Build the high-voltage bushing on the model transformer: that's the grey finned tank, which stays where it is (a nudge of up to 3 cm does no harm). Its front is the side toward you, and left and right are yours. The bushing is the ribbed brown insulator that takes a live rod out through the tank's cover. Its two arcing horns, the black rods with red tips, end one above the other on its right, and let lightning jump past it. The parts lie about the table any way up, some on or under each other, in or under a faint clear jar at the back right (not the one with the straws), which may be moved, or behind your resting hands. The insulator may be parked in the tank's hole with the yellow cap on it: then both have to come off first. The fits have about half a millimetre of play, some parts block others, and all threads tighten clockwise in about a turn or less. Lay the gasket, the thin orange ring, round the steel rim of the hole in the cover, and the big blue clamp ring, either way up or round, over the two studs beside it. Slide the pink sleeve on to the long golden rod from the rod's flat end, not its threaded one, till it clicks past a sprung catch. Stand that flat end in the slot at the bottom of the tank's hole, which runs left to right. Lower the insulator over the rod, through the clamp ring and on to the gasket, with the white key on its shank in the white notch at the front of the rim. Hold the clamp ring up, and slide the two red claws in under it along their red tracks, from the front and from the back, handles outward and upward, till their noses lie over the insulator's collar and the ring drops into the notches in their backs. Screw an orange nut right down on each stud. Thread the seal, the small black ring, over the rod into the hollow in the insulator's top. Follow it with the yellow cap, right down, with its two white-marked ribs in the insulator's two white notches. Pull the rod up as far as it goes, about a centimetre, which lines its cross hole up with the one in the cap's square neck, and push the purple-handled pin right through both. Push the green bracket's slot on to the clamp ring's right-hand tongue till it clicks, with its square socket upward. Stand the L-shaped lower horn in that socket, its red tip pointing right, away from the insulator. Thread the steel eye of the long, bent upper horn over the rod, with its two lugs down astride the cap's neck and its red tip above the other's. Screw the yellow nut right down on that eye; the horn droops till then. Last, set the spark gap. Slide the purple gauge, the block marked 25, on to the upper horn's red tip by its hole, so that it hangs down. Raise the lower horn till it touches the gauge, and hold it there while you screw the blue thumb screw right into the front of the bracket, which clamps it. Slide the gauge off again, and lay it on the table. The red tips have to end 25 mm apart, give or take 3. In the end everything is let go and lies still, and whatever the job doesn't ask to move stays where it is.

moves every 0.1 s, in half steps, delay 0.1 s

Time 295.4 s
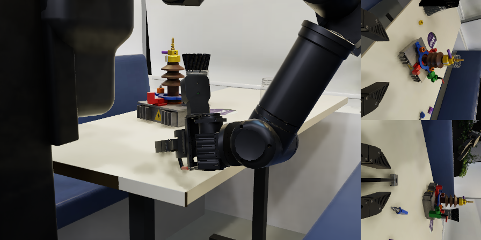C512 R500566488469530590595502532049e558485417 L427527596579561506507500400084e326454534

R495510518499500498478
R492514527498500497481
R488508532502502499484
R490506531503502501492
R493504519
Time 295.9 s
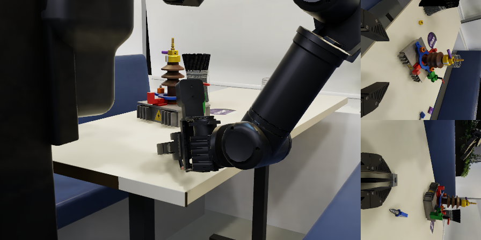C512 R498569494470531590595500531026e557487416 L427527596579561506507500400084e326454534

R499498510
R499498503500500500475
R498498501500500500475
R500498500500500500484
R500500500500500500492
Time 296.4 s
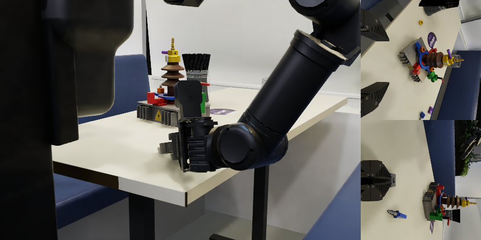C512 R497570495471530591595500531008e557488416 L427527596579561506507500400084e326454534

R500500500500500500492
R500500500500500500492
R501484502
R501470502
R505444525504494502492
R512428550508488504492
R521414578513484505492
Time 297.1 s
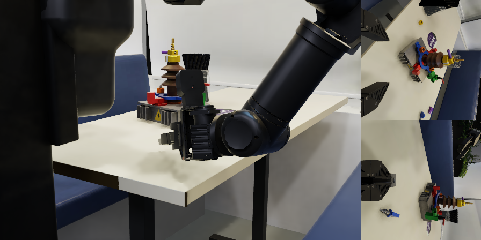C512 R498563498468529590594501533008e560483419 L427527596579561506507500400084e326454534

R523410591516482506492
R527408598517482508492
R527408598519482507492
R526408596518482505492
R523406595518482505492
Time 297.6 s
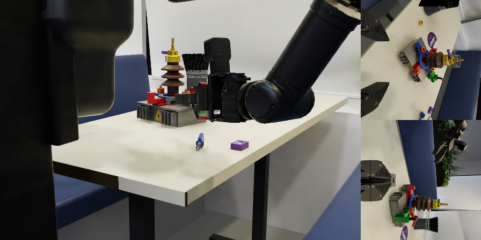C512 R504542521453516587588502547008e565474425 L427527596579561506507500400084e326454534

R518410599516482506492
R513414602515484504492
R505416608512488504492
R500416611511490502492
R494416613510492501492
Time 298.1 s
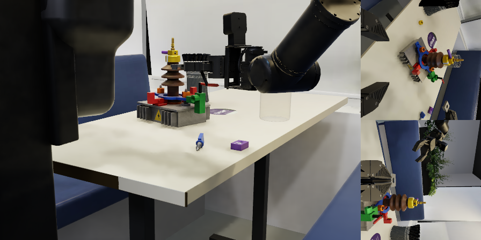C512 R507525543442506581581502558008e566475427 L427527596579561506507500400084e326454534

R492418617508494502492
R487416617509494503492e464654539
R488414619509494503492e468644577
R495414619509496503492
R493416618508494502492
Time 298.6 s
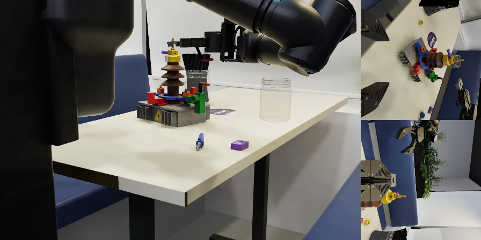C512 R505509574436503577577502564008e559506437 L427527596579561506507500400084e326454534

R489438609507494500492
R489456602506494501492
R494496559
R497522521e480524521
R499524503e486518500
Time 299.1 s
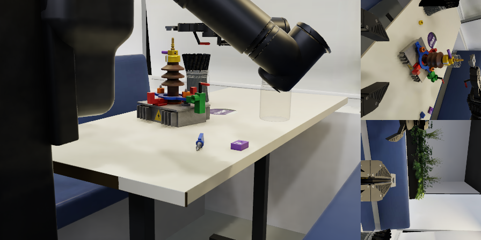C512 R503499595433500574574500567008e556516461 L427527596579561506507500400084e326454534

R500510500
R503498501
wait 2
R502502499
R503508501
R503508501
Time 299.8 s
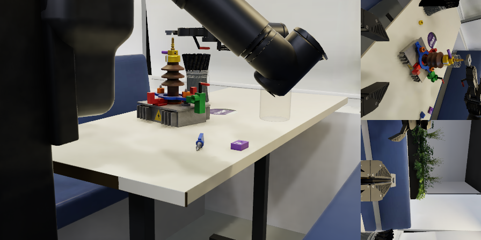C512 R503503595433500574574500567008e555519461 L427527596579561506507500400084e326454534

R500510500
R499510498
R500510500
R500510500
R500512500499500503492
